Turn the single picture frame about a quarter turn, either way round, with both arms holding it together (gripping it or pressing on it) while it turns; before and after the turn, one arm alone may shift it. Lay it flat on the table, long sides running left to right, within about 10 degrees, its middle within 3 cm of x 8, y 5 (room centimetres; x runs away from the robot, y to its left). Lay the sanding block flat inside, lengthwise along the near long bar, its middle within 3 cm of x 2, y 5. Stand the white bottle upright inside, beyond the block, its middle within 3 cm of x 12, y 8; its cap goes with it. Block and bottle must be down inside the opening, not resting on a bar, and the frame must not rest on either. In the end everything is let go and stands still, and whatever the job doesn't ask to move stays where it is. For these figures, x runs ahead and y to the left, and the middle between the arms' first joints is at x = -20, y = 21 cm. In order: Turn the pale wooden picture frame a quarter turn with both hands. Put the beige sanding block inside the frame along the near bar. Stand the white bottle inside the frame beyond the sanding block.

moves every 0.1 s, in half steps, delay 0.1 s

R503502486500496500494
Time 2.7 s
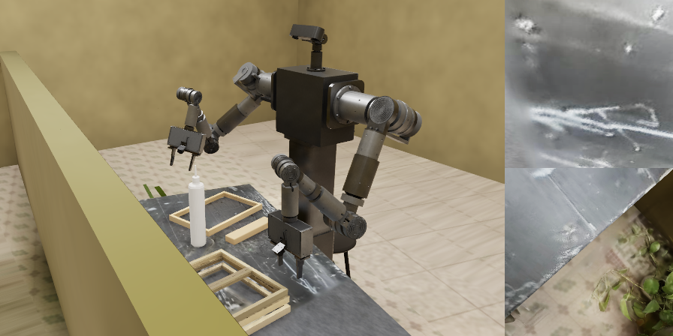C520 R422679750477595481406483529080e449670807 L528694567502600501442500581080e577671595

R505504471502492499494
R511510437504480495493
R516514408506468494494e466480448
R521516390509454492493e458470437
R518514385513446491494
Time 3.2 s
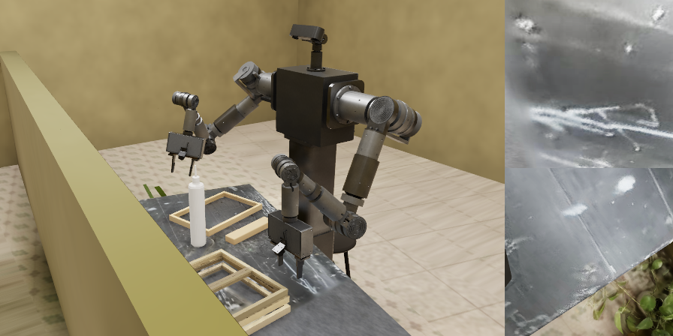C520 R425683733485597481401486504066e445668797 L528694567502600501442500581080e577671595

R517514381514442493492
R520514381513438494494
R520514381516438495493
R520514381518440498494
R521512383514446500500
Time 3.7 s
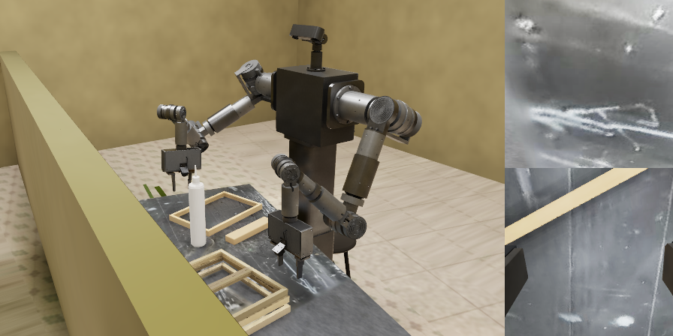C520 R429688705499599490412494452055e439659776 L528694567502600501442500581080e577671595

R522510388513452501500
R518508407510464501500
R515504421508474502500
R511502447504484502500e531486441
R508500468503492501500e531500460
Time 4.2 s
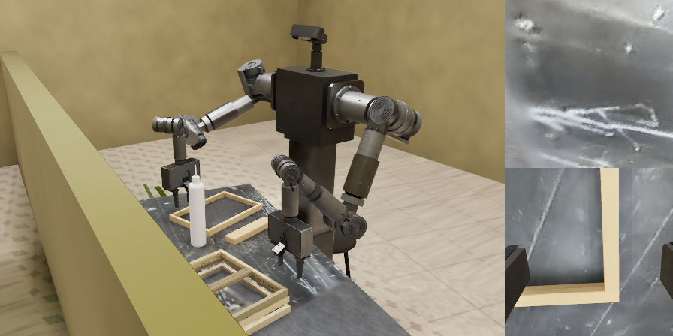C520 R433692680500600499435499424054e440649753 L528694567502600501442500581080e577671595

R511502483
R504498495
hold
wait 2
R505508497 L495498515504500502500
R511520491 L490498528505500504500
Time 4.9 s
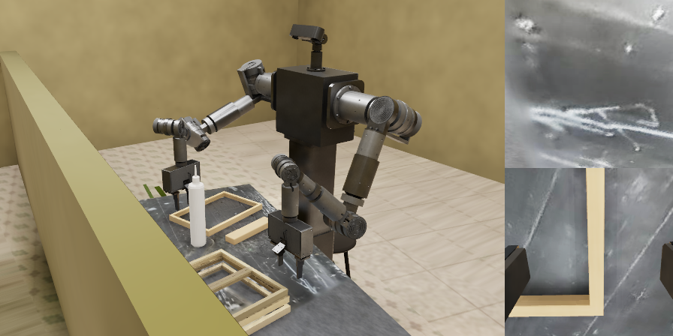C520 R435692677501600500437500422054e445649748 L527694568502600501442500581080e577671596

R530532473 L477496560515498512492
R547540459e552520466 L467494589525498517492
R548542464e554524469 L456492608535498525494
R542546470 L449490619543498532495e492520565
R523542485 L450490621546496534494e510524563
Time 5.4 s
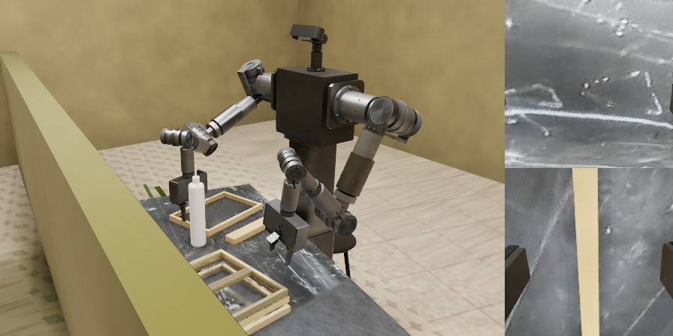C520 R442701669500600499437500422054e452652743 L519692588486596523443473577070e572674608

R508538497 L459492616547496536500
R502528503500502500474 L462490616551496538495
R502518503500502500474 L466490616551496538500e541532583
R501508502500500500464 L470490618550496536494e561534582
R500502500500500500470e514506496 L480496616550496536495
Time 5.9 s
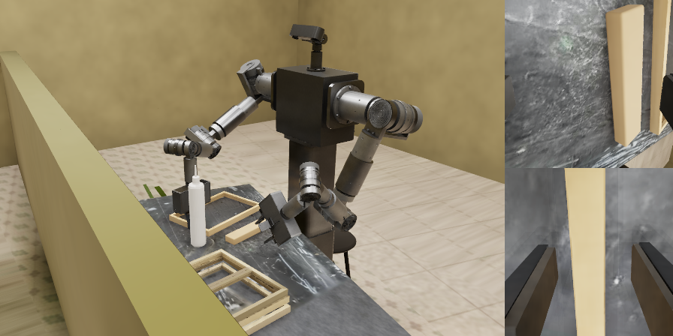C520 R445709668501600499437500423020e456655743 L507688620454565560460424551061e578681629

R500500500500500500489e514504493 L483494619549496537495
R504500499502500499489 L490494626549496535500e571514609
R502500499500500500489 L495492630544498531495e583508601
L506496633540500529495
R499490503 L511494637532498520495
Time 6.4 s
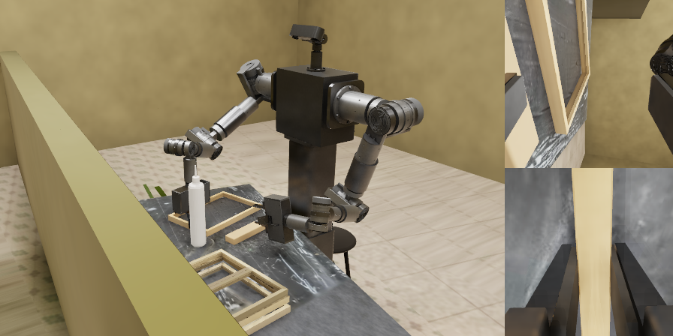C520 R444709668500600499437499422011e457656743 L502685651437516576491401513051e596685656

R498480501 L516496638522498512500e608496566
R497458499 L524496642511502505500e607492557
R497438499 L530500643
R490422499e493472478 L526492634
R483412504e490466478 L522488624e575476544
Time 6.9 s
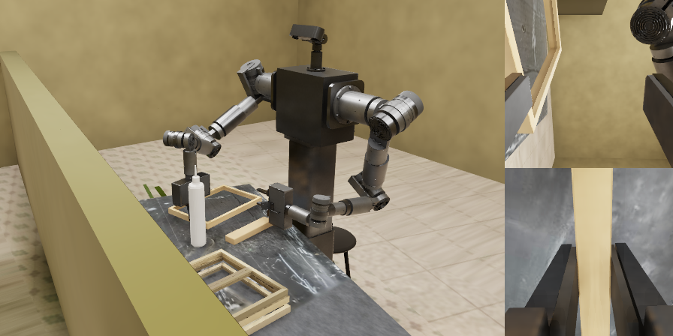C520 R444700669501600500437501423011e455653741 L505683687436501577499400501048e617682675

R485424503 L520494604e564482528
R485438503 L518496586
R488458500 L511494557
R492472498 L506494534e530504483
R497488499 L503498515e525512469
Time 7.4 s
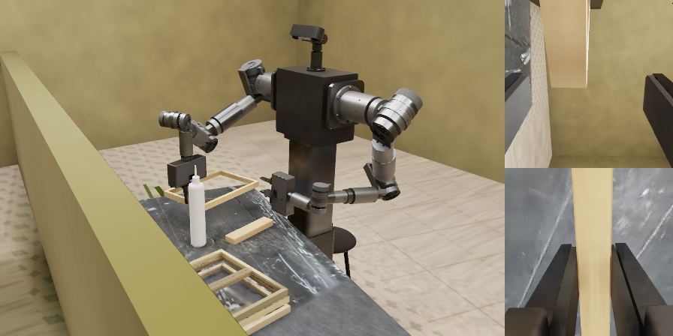C520 R441684670500600500437500423011e452646738 L508681708436500577499400500048e629677683

R500496500 L507506507
hold
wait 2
L493502507
L487504516
L477504527500500500495e497514471
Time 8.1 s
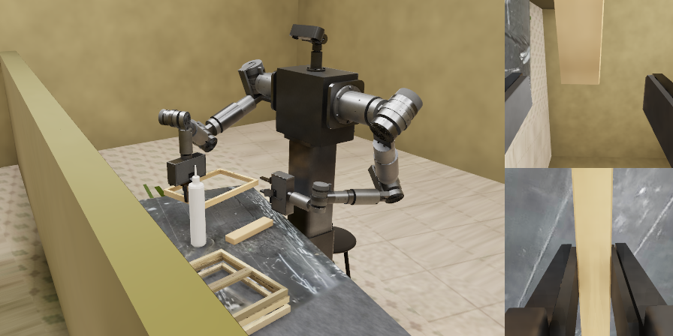C520 R441683670500600500437500423011e452646738 L508682711437501577499400500048e631679680

L469506537500500500495e495520460
L480508535498502501494
L482504527500502500494
L485500517500500500494e496516464
L491498511501500502494e502522448
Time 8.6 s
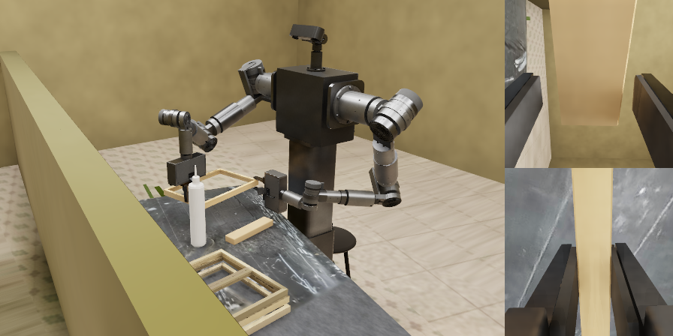C520 R441683670500600499437500423011e452646738 L501683718436500577499400499037e629681676

L502504506498502501494
L501502502497502499494
L500500500500500500494
L500500500500500500494
L500500500500500500494
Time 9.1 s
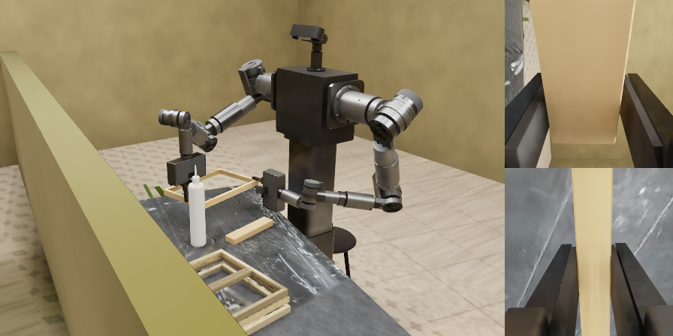C520 R441683670500600499437500423011e452646738 L500682719436500577499400500026e628683671

L500500500500500500494
L500500500500500500494
L500500500500500500495
R495500503500504500490 L502500496500500500495
R488500508500508500490 L503500491500498500507
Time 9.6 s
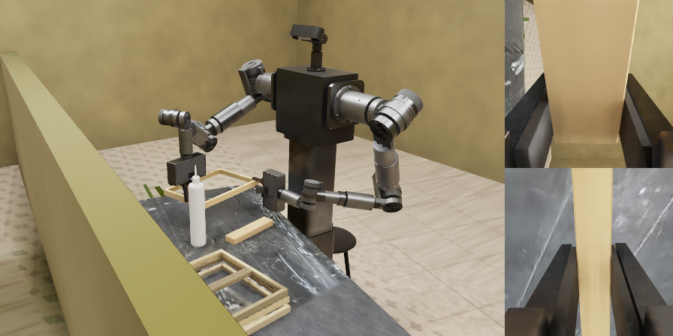C520 R441682670500600499437500423011e452646738 L500682719437500577499400500022e629684669

R475500521500518500490 L503502479e511516445
R467500529502526499490 L504502469e512522423
R455502544502536499490 L505506456497500499500
R445500555500544500490 L500504445500496500500
R445502565500548500490e493526536 L490502442500494500500e503512438
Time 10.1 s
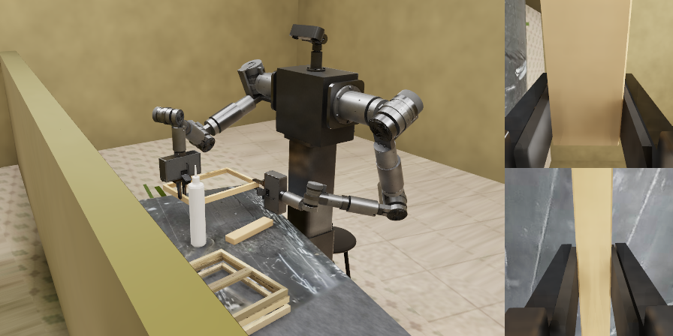C520 R433682677501600500421500439011e449648742 L501682711435500576500400499022e630686659

R450502569500546500490e497528535 L486502442e495512431
R460504570499546498490 L481504443497498499500
R462504573500546500490 L472502442500494500500
R465502578500546500490 L464502445
R469502580500548500490 L458502446499496498500e468508454
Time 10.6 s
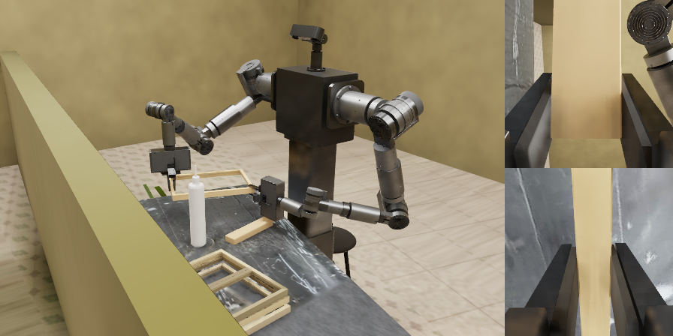C520 R421682696500600500402500479011e447654752 L496682696432499573500400499022e627689647

R475504579500546500490 L451500451497494499500e461506456
R481504580500546500490 L449500455
R487502583500546500490 L443500456500496500500
R492502582500546500490 L438498460500494500500
R498502580500546500490 L431498469
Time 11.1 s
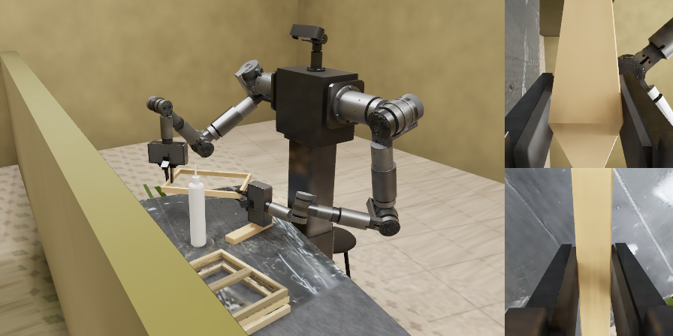C520 R416682717500600500403500523011e446661764 L482682684429500570500400500023e616690638

R505504580500546500490 L427496473500496500500
R508504578500546500490 L422496477501494502500
R514504577500544500490e458502614 L421496482e434492472
R516502578501544502490 L420496491500496500500e431488469
R511502589506546501490 L418496496
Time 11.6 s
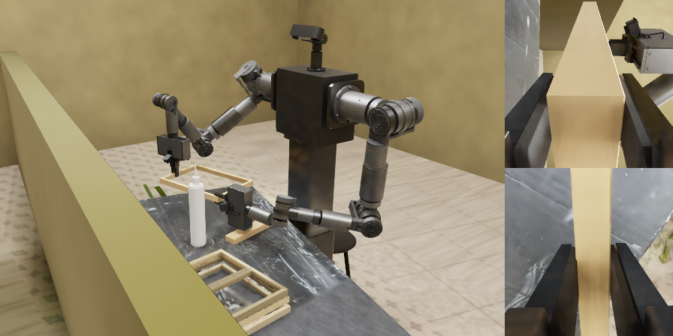C520 R419682736500600499423501563011e444665782 L463683678426500567500400499023e600689633

R519502562500536500490 L432496502500496500500
R514502551501528502490 L443496504
R512502533503518501490e491494544 L462496504e467490472
R506502520503510501490 L477494501e479492461
R502500511 L493502500
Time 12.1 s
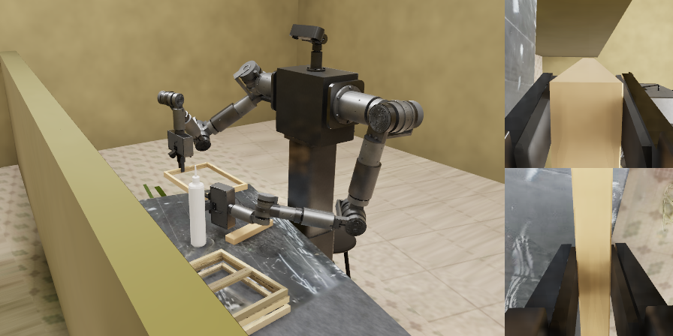C520 R423682749500600499443501582011e440664799 L448682679424500566500400499022e587686630

hold
hold
hold
L499500498500498500525
L499500498500498500525
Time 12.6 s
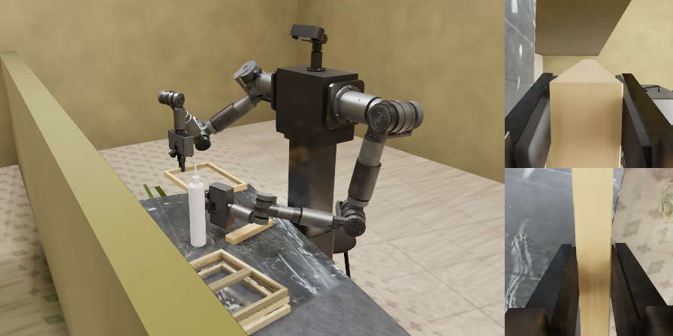C520 R423682749500600499443500582011e440664799 L448682679424500565500400499030e586685628

L500502500500500500509
hold
hold
hold
L511500491500500500508
L523500480500500500508
